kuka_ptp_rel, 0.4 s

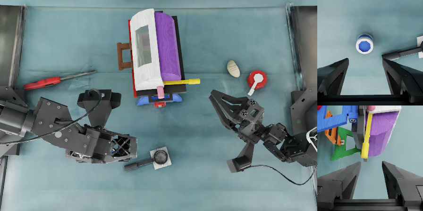R joints 28 13 65 65 -84 -104, 36 -136 140, 60 80 -1, 0 2 100, 30. L joints -16 6 23 2 60 -107, -86 127 92, 4 -1 -100, 2 -100 1, 48. Camera -155 2 783, 26 0 -97, 1 -100 0

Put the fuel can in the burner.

R: GRIP(30.1)
L: PTP_REL {A1 0.48, A2 -0.39, A3 1.38, A4 -1.39, A5 -1.78, A6 1.09}
L: GRIP(50.0)
